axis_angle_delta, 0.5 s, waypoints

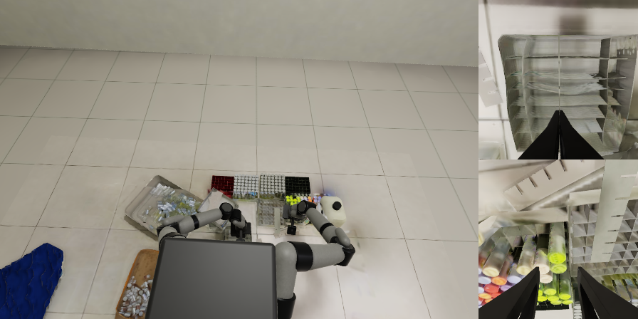R 438 -284 109, 26 -2 -97, 10 99 1, 35. L 310 -23 84, -20 0 -98, -4 100 0, 0. Camera -159 -18 1471, 57 2 -82, 5 -100 2

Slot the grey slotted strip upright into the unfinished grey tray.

right position: 0.0 0.0 0.0; gripper: 3.5
left position: -0.2 -0.1 -1.0; rotation: -0.97 -0.22 -0.07 0.6; gripper: 0.0
